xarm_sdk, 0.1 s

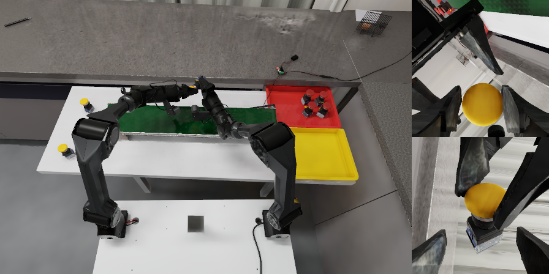R 484 -29 197, 91 42 3, -8 11 99, 71. L 462 13 193, 38 -86 -35, 52 51 -68, 37. Camera -153 -37 896, 50 0 -87, -1 -100 0
right.set_servo_cartesian([483.8, -29.3, 196.6, 88.3, 7.7, 114.4])
right.set_gripper_position(607)
left.set_servo_cartesian([462.5, 12.9, 192.9, -117.5, 39.9, -174.6])
left.set_gripper_position(313)

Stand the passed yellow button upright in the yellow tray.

right.set_servo_cartesian([498.9, -20.6, 202.2, 84.6, 6.2, 115.2])
right.set_gripper_position(615)
left.set_servo_cartesian([462.4, 12.9, 192.7, -117.5, 39.9, -174.6])
left.set_gripper_position(189)
